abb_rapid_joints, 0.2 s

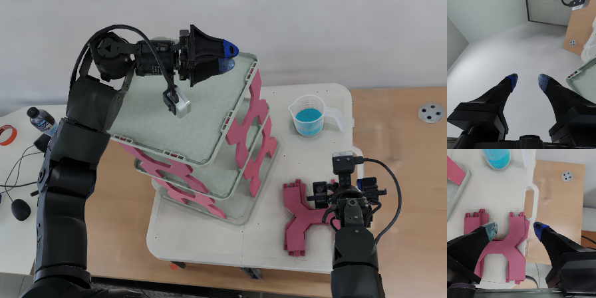R joints 16 25 -13 66 25 7 -36, 381 -220 79, 64 9 -77, 14 -99 0, 66. L joints -89 -19 52 51 54 -19 -66, 427 -38 494, 21 -92 -32, 22 36 -91, 40. Camera -3 -203 993, 44 27 -86, 14 -96 -23
T_ROB_R: MoveAbsJ [15.9,24.7,-12.6,65.6,25.1,6.8,-35.8], vmax, fine, tool0;
T_ROB_R: g_MoveTo 66.1;
T_ROB_L: MoveAbsJ [-88.7,-18.9,52.4,50.5,53.5,-19.3,-65.6], vmax, fine, tool0;
T_ROB_L: g_MoveTo 39.8;

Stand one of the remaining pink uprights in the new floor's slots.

T_ROB_R: MoveAbsJ [18.6,22.8,-14.6,56.6,23.4,8.9,-29.4], vmax, fine, tool0;
T_ROB_R: g_MoveTo 66.5;
T_ROB_L: g_MoveTo 40.4;
